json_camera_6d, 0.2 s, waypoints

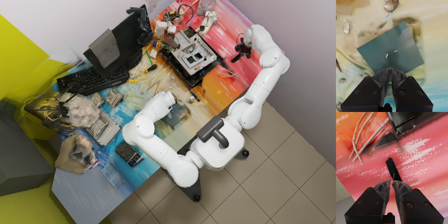R 512 -401 1536, 1 21 98, -25 -95 21, 9. L -18 -9 1448, 1 20 98, 46 87 -18, 1. Camera 1494, -1 -20 -98
{"right": {"position": [0.512, -0.401, 1.536], "rotation": [-0.968, 0.245, -0.045, -0.249, -0.946, 0.208], "gripper": 0.009}, "left": {"position": [-0.018, -0.009, 1.448], "rotation": [0.890, -0.448, 0.083, 0.456, 0.871, -0.183], "gripper": 0.001}}

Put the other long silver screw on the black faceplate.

{"right": {"position": [0.488, -0.392, 1.502], "rotation": [-0.970, 0.240, -0.044, -0.244, -0.949, 0.201], "gripper": 0.010}, "left": {"position": [-0.038, 0.011, 1.420], "rotation": [0.856, -0.508, 0.096, 0.517, 0.838, -0.175], "gripper": 0.000}}
